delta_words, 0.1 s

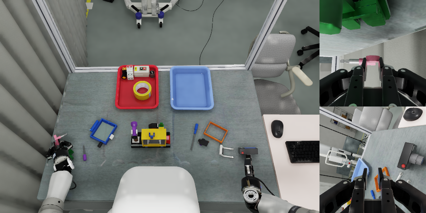R 410 1101 350, 20 31 93, 35 86 -36, 23. L -540 1235 480, -46 46 76, -85 1 -52, 22. Camera 1292, 0 87 49, 100 0 0

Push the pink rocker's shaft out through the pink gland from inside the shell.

R left 50 up 22 away 13 tipaway 1 ccw 7 tipleft 7 L right 48 up 22 away 1 tipaway 7 cw 8 tipleft 1 close 22
